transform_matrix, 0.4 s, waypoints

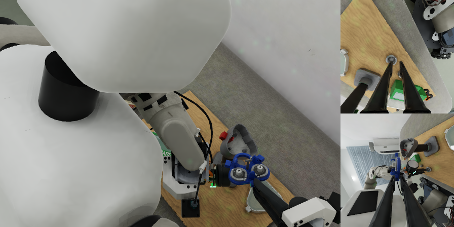R 231 -137 213, 21 94 -26, -11 -24 -96, 7. L 181 -25 42, -8 -11 -99, -80 60 0, 11. Camera -46 -261 819, 34 44 -83, 79 -61 0
right matrix: 0.971 -0.113 0.209 0.231 -0.231 -0.245 0.942 -0.137 -0.056 -0.963 -0.264 0.213; gripper: 0.007
left matrix: -0.599 -0.797 -0.079 0.181 -0.789 0.605 -0.109 -0.025 0.134 -0.002 -0.991 0.042; gripper: 0.011

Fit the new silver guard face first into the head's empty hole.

right matrix: 0.971 -0.113 0.209 0.231 -0.231 -0.245 0.941 -0.137 -0.055 -0.963 -0.264 0.214; gripper: 0.000
left matrix: -0.602 -0.795 -0.078 0.180 -0.788 0.607 -0.106 -0.025 0.131 -0.002 -0.991 0.029; gripper: 0.010
